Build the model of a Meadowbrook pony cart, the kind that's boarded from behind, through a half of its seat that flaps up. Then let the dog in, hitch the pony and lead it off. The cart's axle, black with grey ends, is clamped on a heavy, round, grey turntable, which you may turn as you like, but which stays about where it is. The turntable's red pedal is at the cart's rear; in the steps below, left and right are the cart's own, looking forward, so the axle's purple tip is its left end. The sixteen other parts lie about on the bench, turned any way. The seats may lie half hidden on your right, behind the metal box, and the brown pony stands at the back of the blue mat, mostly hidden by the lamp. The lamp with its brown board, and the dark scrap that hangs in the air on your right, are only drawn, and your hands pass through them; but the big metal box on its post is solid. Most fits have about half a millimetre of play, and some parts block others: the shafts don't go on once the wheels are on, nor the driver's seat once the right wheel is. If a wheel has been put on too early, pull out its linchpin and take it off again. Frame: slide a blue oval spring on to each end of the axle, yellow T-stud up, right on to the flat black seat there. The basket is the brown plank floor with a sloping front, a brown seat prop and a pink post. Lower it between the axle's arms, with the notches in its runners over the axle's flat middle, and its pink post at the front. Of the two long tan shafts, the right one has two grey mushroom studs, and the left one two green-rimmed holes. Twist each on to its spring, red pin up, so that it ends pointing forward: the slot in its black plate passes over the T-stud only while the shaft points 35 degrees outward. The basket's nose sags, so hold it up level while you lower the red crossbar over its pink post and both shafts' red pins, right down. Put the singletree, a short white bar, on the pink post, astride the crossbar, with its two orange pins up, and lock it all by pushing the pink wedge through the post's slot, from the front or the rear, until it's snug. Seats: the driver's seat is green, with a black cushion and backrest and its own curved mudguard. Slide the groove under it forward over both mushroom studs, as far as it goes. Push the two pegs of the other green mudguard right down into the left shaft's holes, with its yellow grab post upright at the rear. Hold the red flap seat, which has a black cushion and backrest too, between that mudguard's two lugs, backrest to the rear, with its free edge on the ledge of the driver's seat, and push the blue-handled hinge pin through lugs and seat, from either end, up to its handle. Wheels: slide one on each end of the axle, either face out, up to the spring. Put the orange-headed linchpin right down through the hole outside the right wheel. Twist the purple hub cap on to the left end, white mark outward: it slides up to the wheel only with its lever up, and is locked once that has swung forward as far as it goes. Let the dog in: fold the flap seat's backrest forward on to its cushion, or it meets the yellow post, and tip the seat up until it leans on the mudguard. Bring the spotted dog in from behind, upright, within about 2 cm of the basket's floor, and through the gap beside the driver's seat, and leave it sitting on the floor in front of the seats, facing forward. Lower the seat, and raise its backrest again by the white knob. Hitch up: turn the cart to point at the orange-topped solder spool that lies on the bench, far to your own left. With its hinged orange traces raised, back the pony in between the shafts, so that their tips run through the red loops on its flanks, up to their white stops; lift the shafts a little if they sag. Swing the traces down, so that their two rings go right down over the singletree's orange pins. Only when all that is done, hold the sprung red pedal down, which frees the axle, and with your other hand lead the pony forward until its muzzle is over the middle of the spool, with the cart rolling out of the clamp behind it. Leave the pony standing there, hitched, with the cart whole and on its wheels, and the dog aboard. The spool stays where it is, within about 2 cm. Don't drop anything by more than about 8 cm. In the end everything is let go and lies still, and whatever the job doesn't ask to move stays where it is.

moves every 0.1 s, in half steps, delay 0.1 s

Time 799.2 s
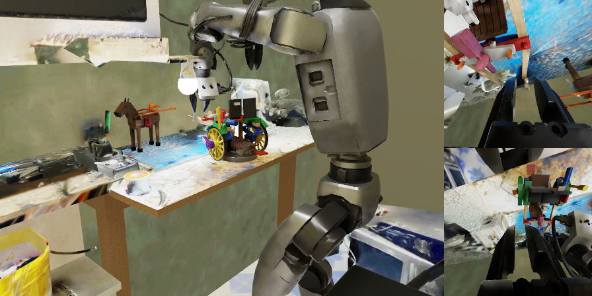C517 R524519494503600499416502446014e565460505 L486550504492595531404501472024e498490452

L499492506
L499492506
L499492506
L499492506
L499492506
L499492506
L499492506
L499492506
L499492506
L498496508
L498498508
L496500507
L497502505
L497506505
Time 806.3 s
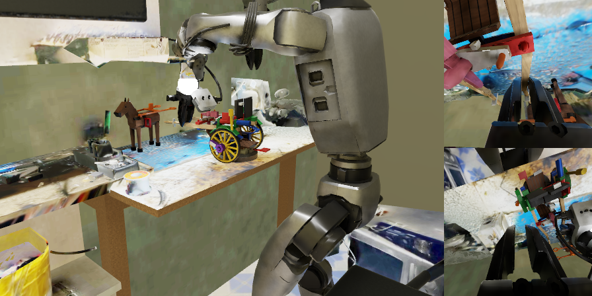C517 R524519494503600499416502446014e565460505 L476558490483597517430500429010e492496443

L500500473499476494500
L500498473499478494500
L502498472499478496500
L502498472499476494500
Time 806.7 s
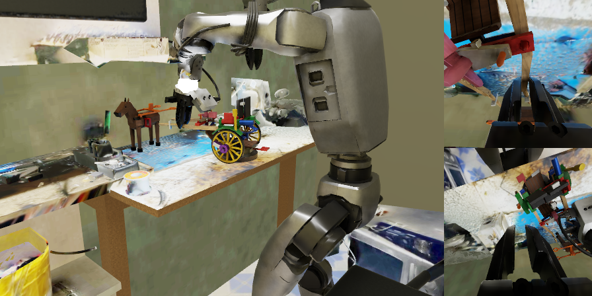C517 R524519494503600499416502446014e565460505 L475558485483598514440500420010e491496439

L504498474499476494500
L505498475499476494500
L506498473499476494500
L505498475499478494500
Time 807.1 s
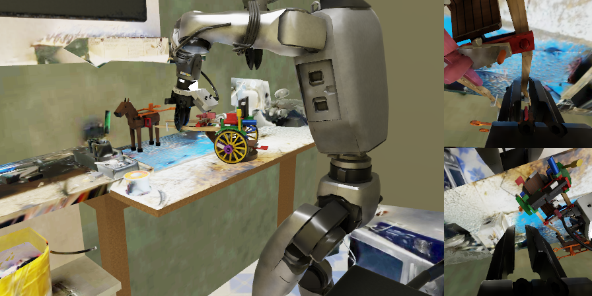C517 R524519494503600499416502446014e565460505 L474558480483598510450501413010e490496435

L508500473499478494500
L508500471499476494500
L510498473499476494500
L512498474499476494500
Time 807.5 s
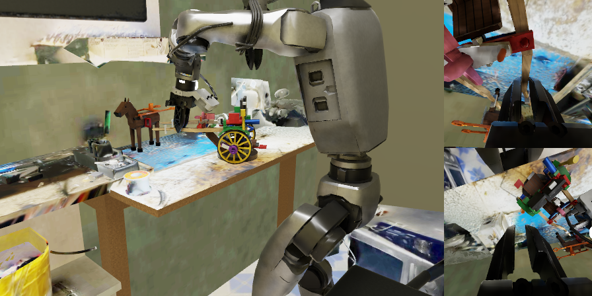C517 R524519494503600499416502446014e565460505 L475558475485599507464501407010e489495430

L512498472499476494500
L512498472499478494500
L516498475501478494500
L516500473501476494500
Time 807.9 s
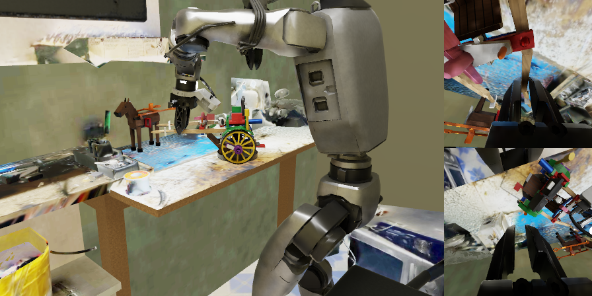C517 R524519494503600499416502446014e565460505 L476558470486599504477501403010e489495425

L516500475501478494500
L518500475499476494500
L520498474500476492500
L518498473499476494500e502508472
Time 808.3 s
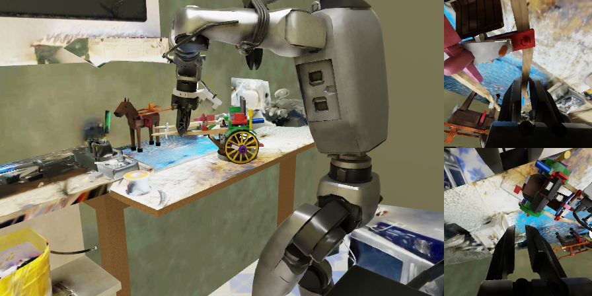C517 R524519494503600499416502446014e565460505 L477558465488599502492502400010e489495421

L522498474501478494500e504510472
L521498478501476494500
L520494482503480495500
L523496480502478492500
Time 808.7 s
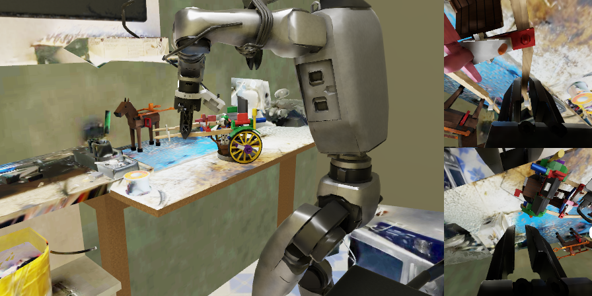C517 R524519494503600499416502446014e565460505 L479559461490599501505501400010e489495417

L525498477502476492500
L525498479501478494500
L527498479501478494500
L529500480501478494500
